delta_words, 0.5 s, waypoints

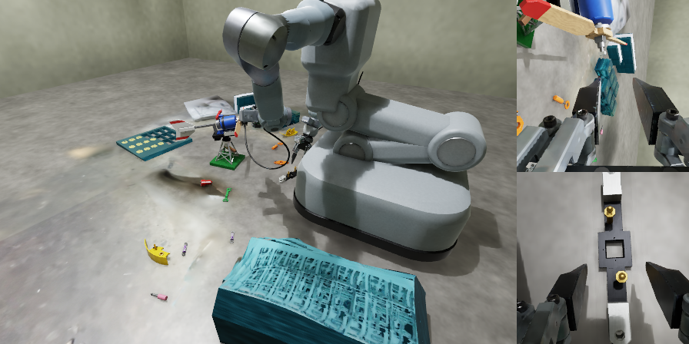R 203 708 1182, -36 87 -35, -70 0 71, 49. L -25 420 1101, -25 36 90, -1 -93 37, 26. Camera 770, 0 54 84, 100 -1 0

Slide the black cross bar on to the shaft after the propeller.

R left 8 down 23 near 6 tipright 1 open 1 L right 0 open 1
